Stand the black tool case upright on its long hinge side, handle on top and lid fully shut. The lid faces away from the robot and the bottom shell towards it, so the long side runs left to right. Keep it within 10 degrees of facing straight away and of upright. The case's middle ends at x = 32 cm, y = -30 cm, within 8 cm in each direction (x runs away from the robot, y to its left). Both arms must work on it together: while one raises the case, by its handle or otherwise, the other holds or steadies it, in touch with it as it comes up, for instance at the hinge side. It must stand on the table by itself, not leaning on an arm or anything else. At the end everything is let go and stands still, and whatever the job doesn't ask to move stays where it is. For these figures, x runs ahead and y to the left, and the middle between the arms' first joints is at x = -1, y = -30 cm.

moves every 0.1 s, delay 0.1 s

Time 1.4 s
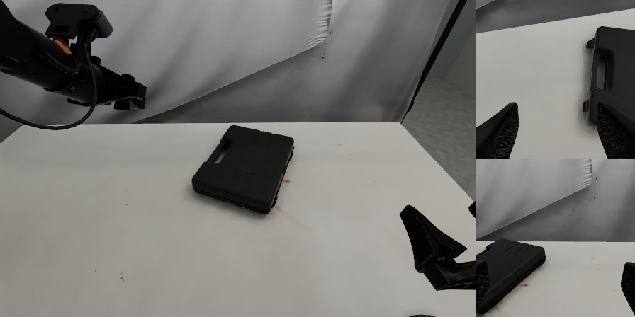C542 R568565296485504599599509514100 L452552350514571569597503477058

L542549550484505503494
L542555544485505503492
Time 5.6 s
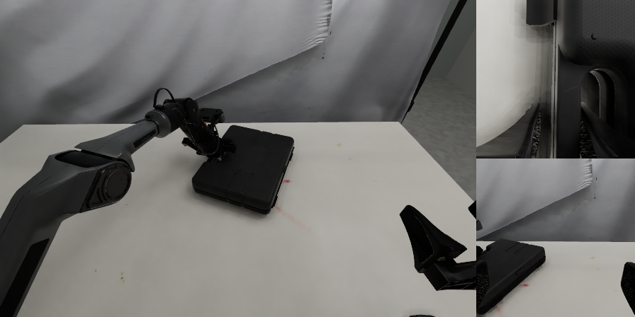C542 R568565296485504599599509514100 L485621387526590535592488463026

L501510496
L501510496498500501475
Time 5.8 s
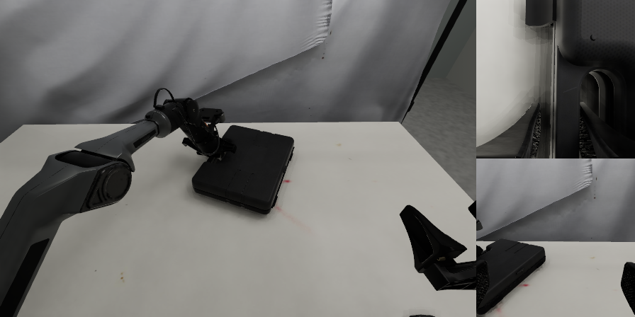C542 R568565296485504599599509514100 L485621387526590535592488463026

L500510496498500501475
L499509496498500501485
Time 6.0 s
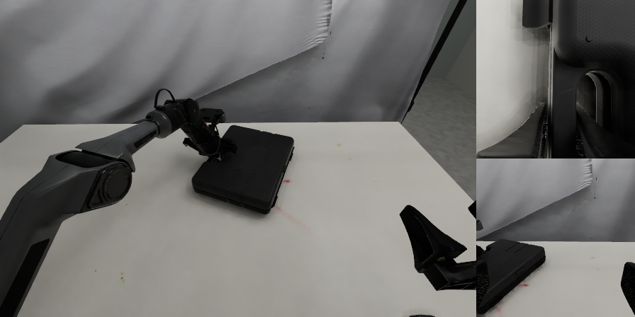C542 R568565296485504599599509514100 L486621387526590536592488462016

L499509496498500501485
L499508496498500501485
L499508496
L499508496
L499508497
L499508496
L499508496
L499508496
L499508496
L499508496
R500497502501500498500 L499508493
R500493504502500496500 L499508489498498501490
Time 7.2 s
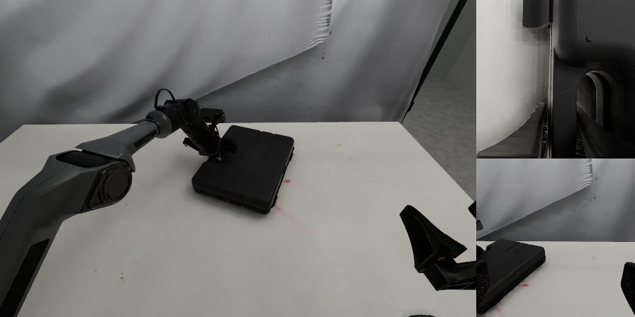C542 R568565296485504599599509514100 L485621387526590536592488462016

R499491509502500491500 L500506479495495503490
R499488512503500487500 L501504468492492505490
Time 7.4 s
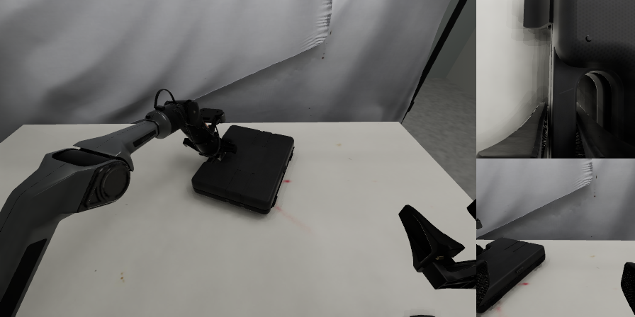C542 R568566297486506599599507514100 L485621387525589539592490463016

R498486514503499484500 L503500458488487507490
R497486514503499483500 L505495449485484509490
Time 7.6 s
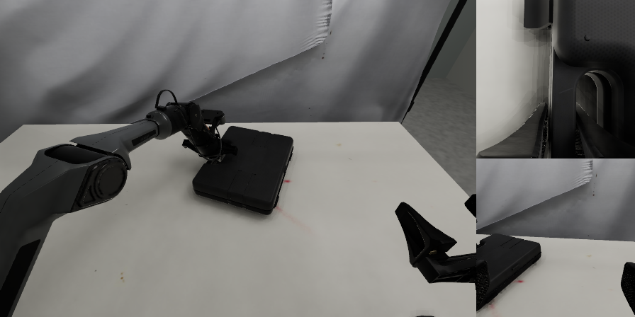C542 R568566298486507599599502514100 L485621384522589539594491467015

R496488515503498483500 L505492446483481509490
R496490515503498483500 L505488446483479509490
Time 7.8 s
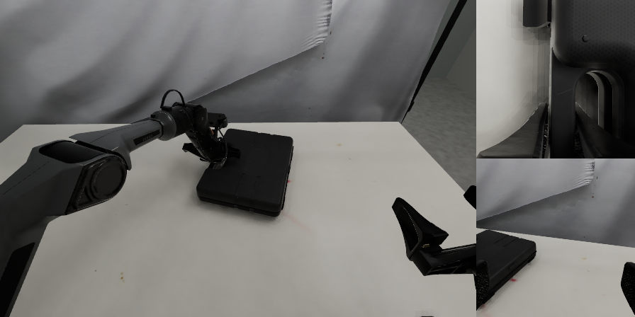C542 R567565301486509599599492515100 L486621377512593535597496477015

R495491515502497484500 L504486448486476506490
R495492515502497484500 L503484451489475505490
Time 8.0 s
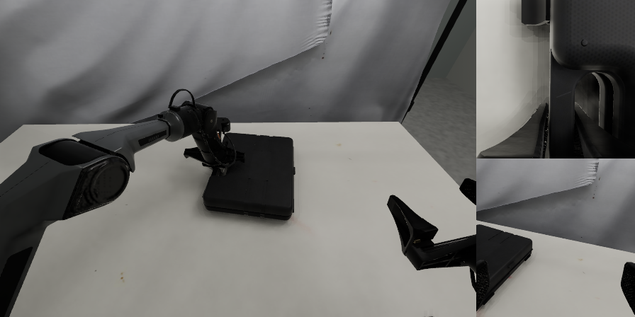C542 R567565303486511598598486516100 L487621372507595531599498486014

R494493515502497484500 L502484456492475503490
R493495515502496483500 L501484461494476502490
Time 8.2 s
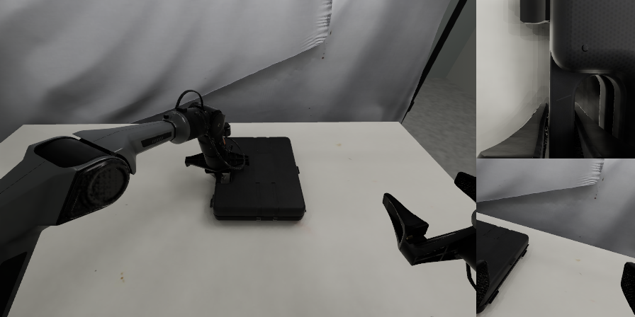C542 R566566305485513598596478518100 L488621365501597526600499501014

R493495515502496483500 L500484464495477501490
R493496515502496484500 L499484466497477501490
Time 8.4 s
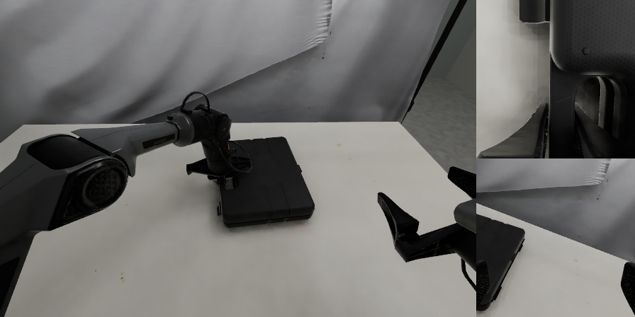C542 R565567307484516597593468521100 L489621358497597522599499517014

R492497515502495484500 L498483469498476501490
R491498515502495485500 L497483471499475502490
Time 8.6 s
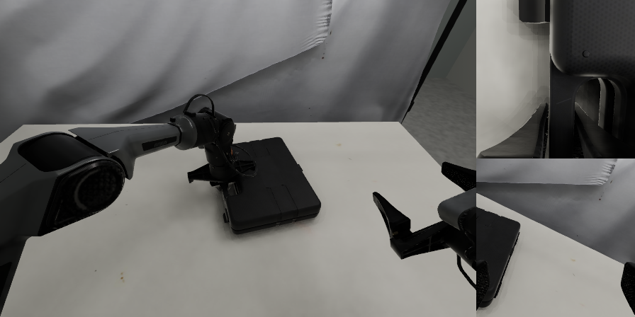C542 R565568309483518597590463522100 L490621354495598520597500526014

R490499515502495485500 L496483474500474501490
R490500515502494485500 L495483475501473501490
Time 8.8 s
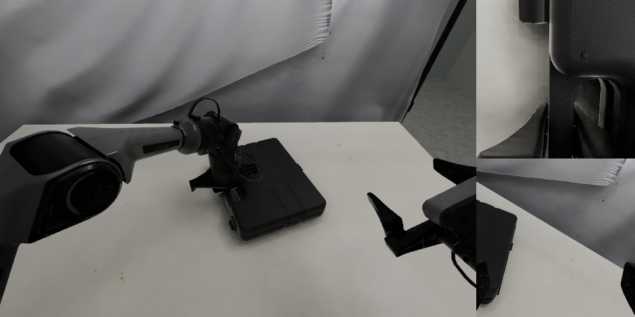C542 R563569311482520596586455525100 L491621348492598518593501536014

R490501515502494486500 L493482477501472501490
R490501514502494487500 L493481479501471501490
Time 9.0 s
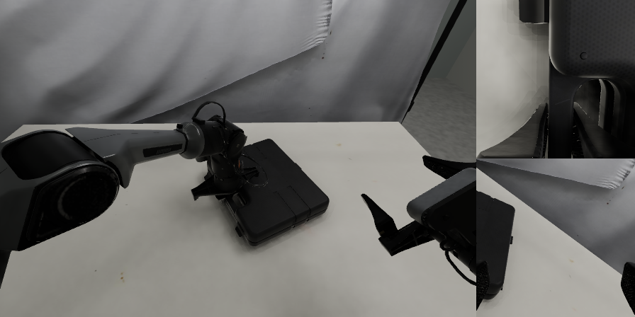C542 R562571313481523595580448529100 L492621342489598516587502549015

R489502514502493486500 L493481481500471500490
R488503514502492485500 L493480482498471499490
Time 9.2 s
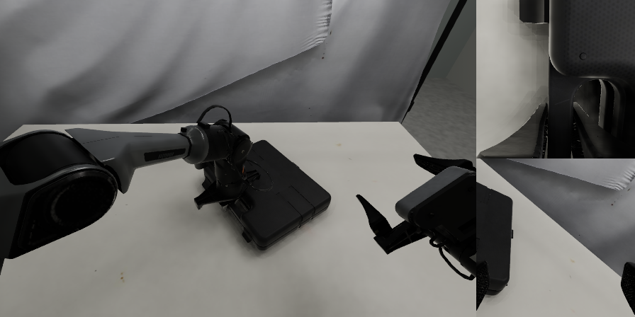C542 R561573314480525595577444531100 L493621339487598514582502557015

R487504513502492486500 L491479484495472496490
R486504513502491486500 L490477484493471494490
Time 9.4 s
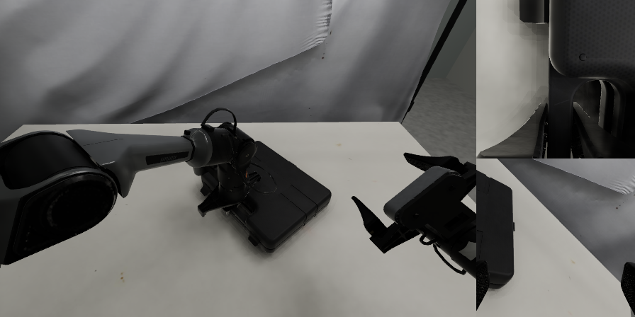C542 R560575316478528594571439535100 L494621336486598512576503565015

R485505512502491486500 L490476484491471492490
R485506512502491487500 L490475483490470490490
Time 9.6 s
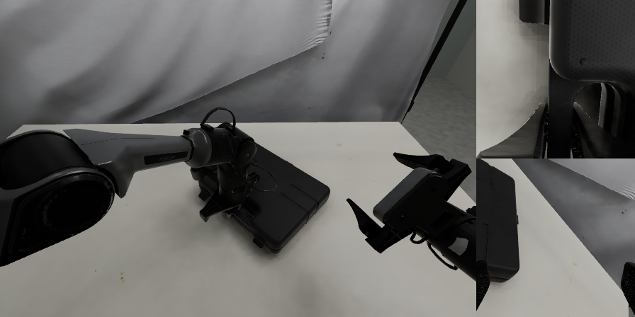C542 R558577318477531592565434538100 L494620333488599507570503572015

R485507512502490487500 L489474483489470489490
R485507512502490488500 L490473483489470489490
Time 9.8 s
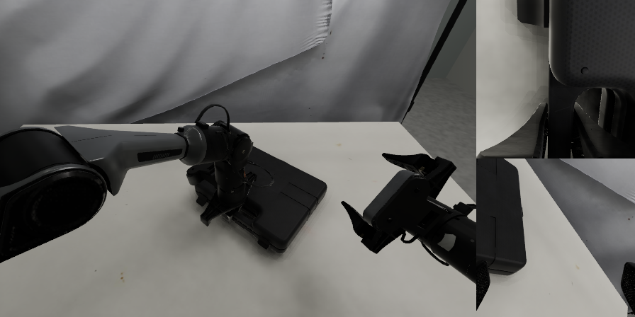C542 R556579319475533591558430542100 L494619329493600501562504579015

R484508511502490488500 L492473484489470488490
R485509510502490488500 L494472484489471488490
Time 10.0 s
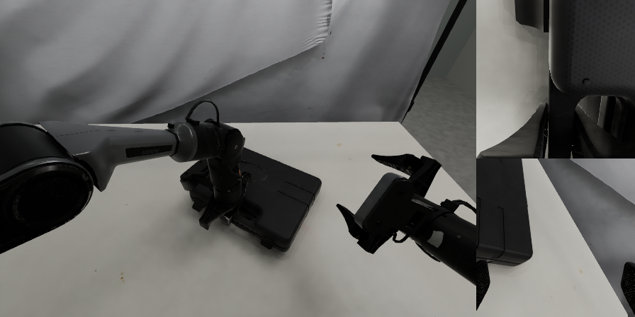C542 R554583321472538588550427547100 L494618326499600494551506586014

R484510509503489488500 L495472484489471487490
R483510509503488489500 L497472484489471486490
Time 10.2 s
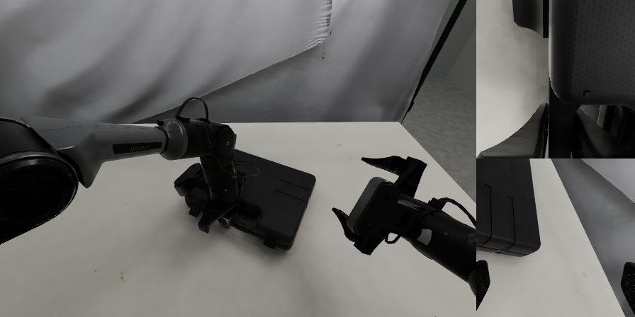C542 R553585321471540587544425549100 L494617323504599490544507590014

R482511507503488489500 L498471485489472485490
R482511507502488489500 L500470485489472484490
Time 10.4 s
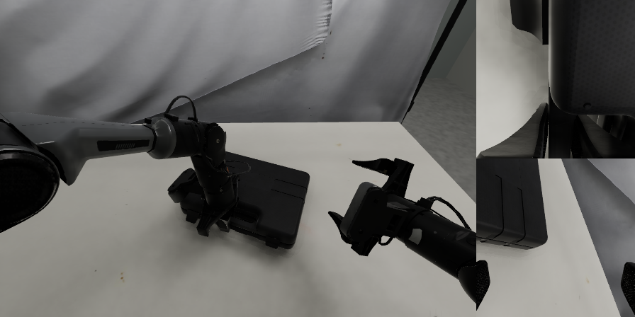C542 R551588322468542585536423552100 L494616320512598485535510593014

R482512506502487490500 L501469485489473483490
R482513505502487490500 L503468485489473482490
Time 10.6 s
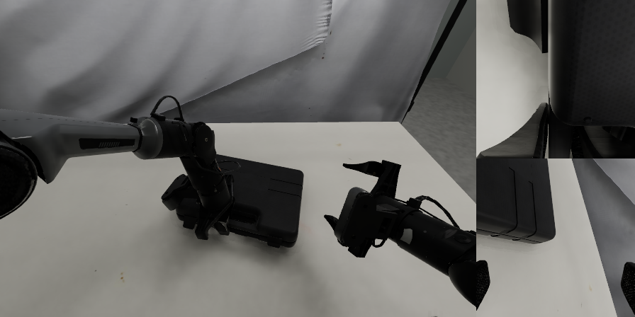C542 R549591322466545583528421554100 L494614317520596482526512596014

R482512504503487492500 L504466484489476486490
R485510504503489493500 L505465483489478490490
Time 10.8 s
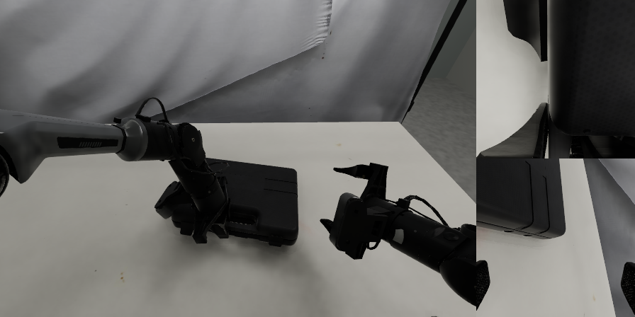C542 R546595323462548579518420557100 L493612314530594481516515598014

R486508503503490494500 L506466482489480493490
R490503503503493496500 L506469486491484494490
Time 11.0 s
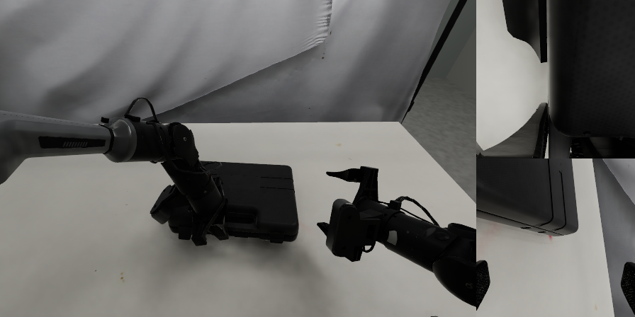C542 R545597323460549578514420558100 L493610313532593480511517598014

R490502503503494497500 L506470487491488495490
R490502503502494498500 L507470488491491495490
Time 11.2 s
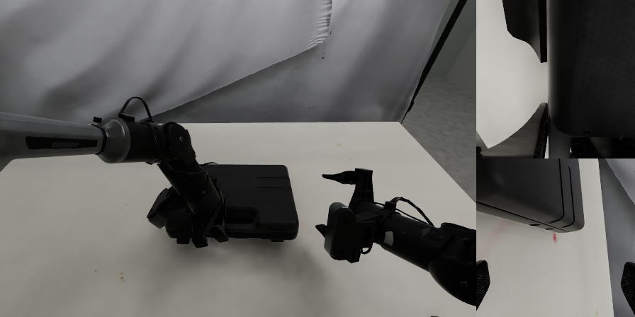C542 R544598323459550576510419558100 L493609311533592480506520598014

R489502503502494498500 L507470487491492495490
R490502502502494498500 L507469486490492495490
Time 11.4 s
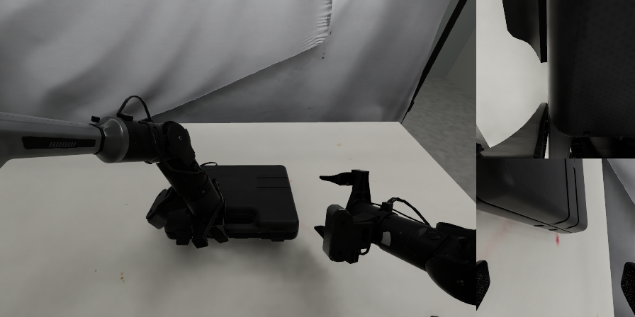C542 R543600323458551575507419559100 L493608310534592478504522598014

R490502502503494498500 L507469486490493495490
R492500502503495498500 L507471488491493495490
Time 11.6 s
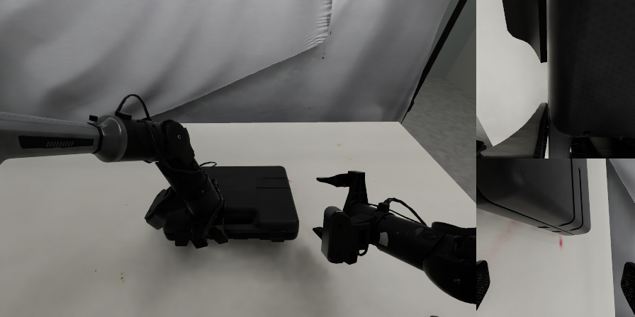C542 R542601322458552574505420559100 L493607309534591477504523597014

R492499503503495498500 L507470488491493495490
R492501502502495498500 L508469488491494495490
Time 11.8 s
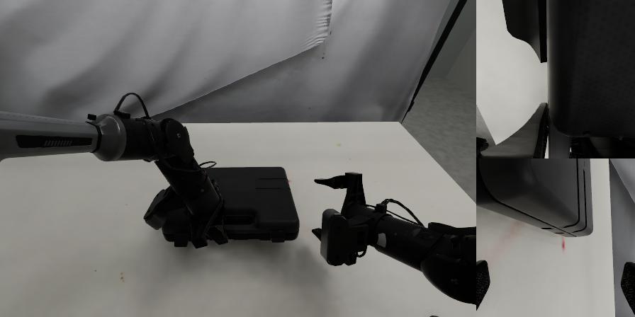C542 R542601322457552574503419559100 L493607308534591476503524597014

R492500502502495499500 L508470489491494495490
R494498502502496500500 L508472490492494495490
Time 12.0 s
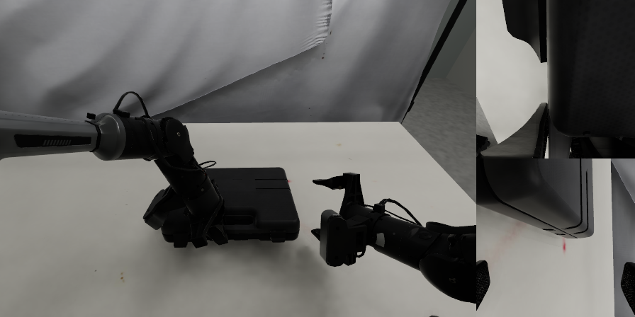C542 R541602322456553572501420559100 L493606308534591474503527596014

R495496503503497500500 L507474492493494495490
R496496504503498501500 L507475492494494495490
